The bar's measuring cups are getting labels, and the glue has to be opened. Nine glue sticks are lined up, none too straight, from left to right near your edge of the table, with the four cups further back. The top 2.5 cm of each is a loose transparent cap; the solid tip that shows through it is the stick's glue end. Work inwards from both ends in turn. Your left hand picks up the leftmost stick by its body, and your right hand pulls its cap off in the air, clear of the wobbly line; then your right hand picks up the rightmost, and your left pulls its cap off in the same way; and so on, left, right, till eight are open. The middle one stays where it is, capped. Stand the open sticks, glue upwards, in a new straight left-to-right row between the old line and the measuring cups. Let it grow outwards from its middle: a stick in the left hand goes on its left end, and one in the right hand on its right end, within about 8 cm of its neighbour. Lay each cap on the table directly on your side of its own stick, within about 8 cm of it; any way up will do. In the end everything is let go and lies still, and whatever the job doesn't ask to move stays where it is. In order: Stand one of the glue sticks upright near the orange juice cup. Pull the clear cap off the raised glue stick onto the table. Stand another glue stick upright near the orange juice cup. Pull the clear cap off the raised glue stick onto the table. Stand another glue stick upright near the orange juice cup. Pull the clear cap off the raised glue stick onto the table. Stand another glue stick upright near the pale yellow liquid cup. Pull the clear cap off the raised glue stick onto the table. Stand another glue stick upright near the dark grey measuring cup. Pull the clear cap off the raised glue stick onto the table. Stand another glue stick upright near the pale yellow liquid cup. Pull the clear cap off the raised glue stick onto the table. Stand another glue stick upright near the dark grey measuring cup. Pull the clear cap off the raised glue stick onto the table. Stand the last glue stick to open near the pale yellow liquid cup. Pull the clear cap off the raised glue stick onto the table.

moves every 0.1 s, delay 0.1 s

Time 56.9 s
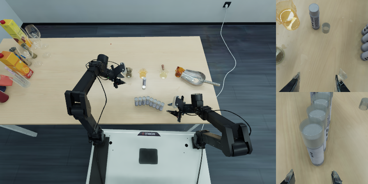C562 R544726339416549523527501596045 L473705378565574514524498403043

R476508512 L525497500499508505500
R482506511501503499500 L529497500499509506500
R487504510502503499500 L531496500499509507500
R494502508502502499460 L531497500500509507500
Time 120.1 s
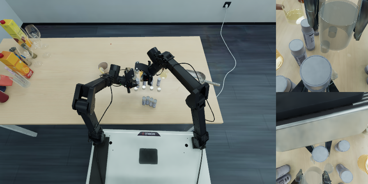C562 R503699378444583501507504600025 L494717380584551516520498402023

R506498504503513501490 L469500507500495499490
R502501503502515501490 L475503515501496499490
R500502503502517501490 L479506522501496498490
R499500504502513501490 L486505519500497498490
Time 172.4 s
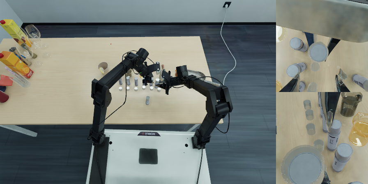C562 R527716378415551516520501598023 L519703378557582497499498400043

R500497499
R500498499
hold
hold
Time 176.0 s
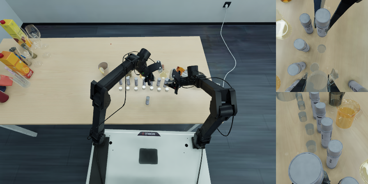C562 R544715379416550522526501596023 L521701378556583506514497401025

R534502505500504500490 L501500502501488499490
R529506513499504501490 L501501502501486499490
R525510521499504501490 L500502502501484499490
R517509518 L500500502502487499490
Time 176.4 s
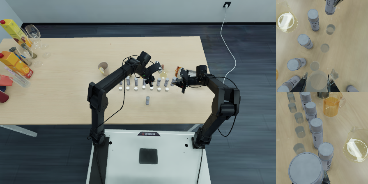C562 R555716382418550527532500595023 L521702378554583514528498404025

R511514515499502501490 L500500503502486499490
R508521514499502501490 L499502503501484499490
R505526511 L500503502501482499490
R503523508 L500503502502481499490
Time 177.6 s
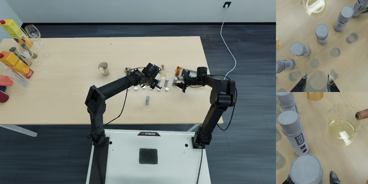C562 R561728391419550531536501593042 L521709377536583542577499436025

R508483497 L531508501502494499490
R511481494 L530507502501494500490
R515479490498499499500 L531506505502493500490
R518475489 L534509502501493500490
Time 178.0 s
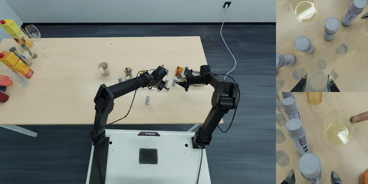C562 R565721390419550531536500593044 L533712377533583545581500442025

R512483491498499499500 L523508500500494500490
R514488486497500497500 L523507502501494500490
R520490483496500495500 L527507504501493501490
R527487481496500494500 L534510501501493501490
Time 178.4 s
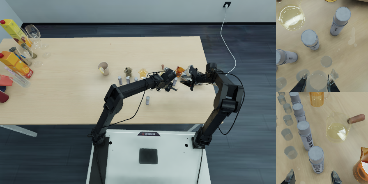C562 R571714386420552531536500593044 L545716377530583547585499447025

R519494485496500495500 L522508498500495501490
R520494483496500495500 L519510502501495501490
R525492481496500493500 L524512506502494500490
R526491481496500493500 L524515505501494501490
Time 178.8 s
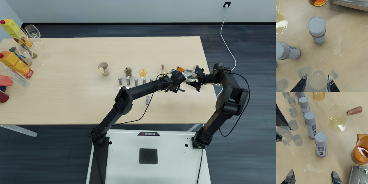C562 R579709381424557530536500593044 L556720376528583549587499452025

R524492480496499493500 L516524503500496502490
R524492479495499494500 L508528508501497501490
R521493482496499494500 L502528512502497501490
R516495485496499495500 L501525511
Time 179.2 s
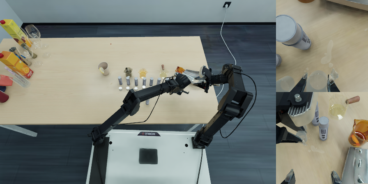C562 R588705375428563529537500593044 L562730377525583549589500454025

R508499490497499497500 L500517508
R504501493497500499500 L500512506
R501502495 L499505505
R501502496 L498501505
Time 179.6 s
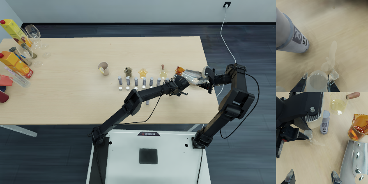C562 R591703374430565528536499593044 L563736378525583550589500455025

R500502496 L498500505501500500514
R500502497 L498499504501500500513
R501502497 L499498503501500500511
R501503497 L500498502
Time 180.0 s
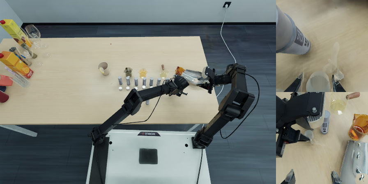C562 R591703373430565528536499593044 L562737379524583550590500456036

R500503497 L500498502
R500503497 L500498502
R501503497 L499498502
R501503497 L499483500
R501503497 L500469498
R501503497 L499458496
R501503497 L496456494
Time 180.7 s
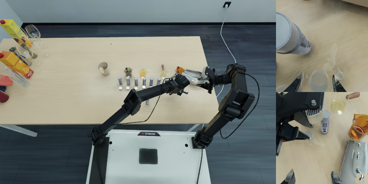C562 R591703373430565528536499593044 L562733379524583550590500455036

R500502497 L493456494
R500502498 L494466497
L483475495503500500500
L471482491503501500500
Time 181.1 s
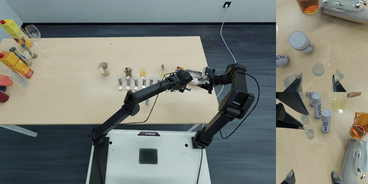C562 R591703373430566527536500593044 L561719376525583549589500455036

L468473493505502498500
L482473500505502496500
L479482499505502497523
L471491494504503498523
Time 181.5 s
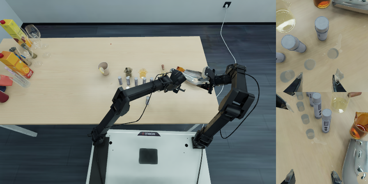C562 R591704373430566527536500593044 L552712373527582551588500453036

L465488493504503498514
L477485498504502496500
L476488497504503497500
L471491493503504498500
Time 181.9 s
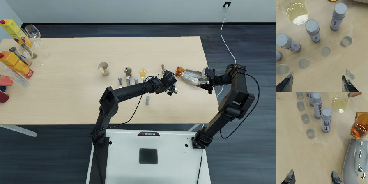C562 R591704373430566527536500593044 L540710370529580552587501451059

L465488492504504498500
L476488496504503497500
L476490495503503497500
L471492492503503498500
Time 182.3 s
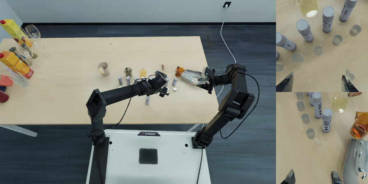C562 R591704373430566527536500593044 L529708367533578553585500447060

L465491491504503498500
L475491495504503498500
L475493494503503498500
L471494491502503498500
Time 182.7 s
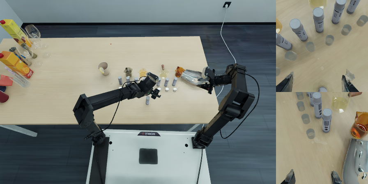C562 R591704373430566527536500593044 L516706363536576554583500444060

L465493489503502499500
L475494493503502499500
L476496492502502499500
L471498490
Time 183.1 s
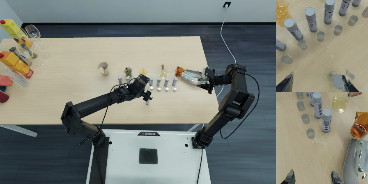C562 R591704373430566527536500593044 L505704359539575554582500442060

L465497487502502499500
L474498490
L474500489
L470501487501501500500
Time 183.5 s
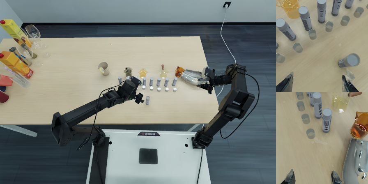C562 R591704373430566527536500593044 L494703355541573555581499441060

L464501485
L475501489
L475502489501501500500
L471502486
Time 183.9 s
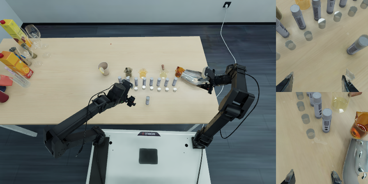C562 R591704373430566527536500593044 L483703350541572556581499442060

L467502485
L477502489
L481503489
L482502490501502501500
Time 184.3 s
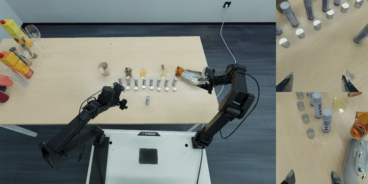C562 R591704373430566527536500593044 L472703346541571557582499442060

L482502491
L486503493
L489502494
L495502496
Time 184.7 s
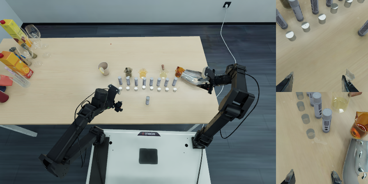C562 R591704373430566527536500593044 L466703343541571557582500442060

L496502497
L495502497
L493501496
L494501496
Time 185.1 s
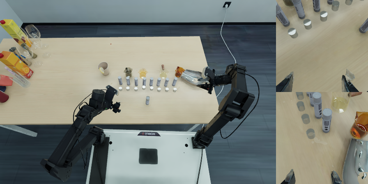C562 R591704373430566527536500593044 L463703342541571557581500442060

L494502496
L496502497
L498502498
L500501500
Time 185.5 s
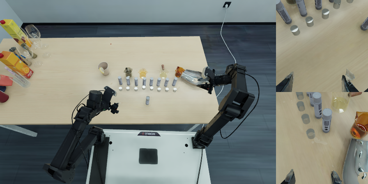C562 R591704373430566527536500593044 L461703341541571557581500442060

hold
hold
hold
hold
hold
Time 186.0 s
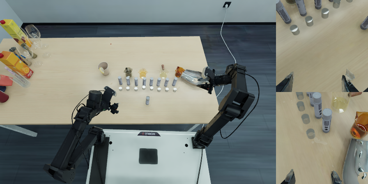C562 R591704373430566527536500593044 L461703341541571557581500442060

hold
hold
hold
hold
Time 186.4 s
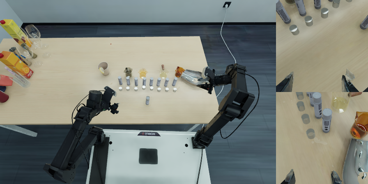C562 R591704373430566527536500593044 L461703341541571557581500441060

hold
hold
hold
hold
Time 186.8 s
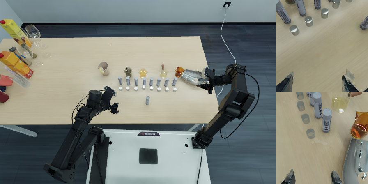C562 R591704373430566527536500593044 L461703341542571557581500441060

hold
hold
hold
hold
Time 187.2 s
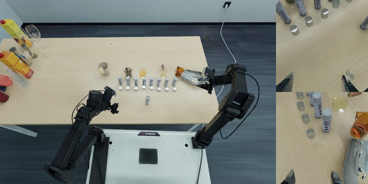C562 R591704373430566527536500593044 L461703341542571557581500441060

done
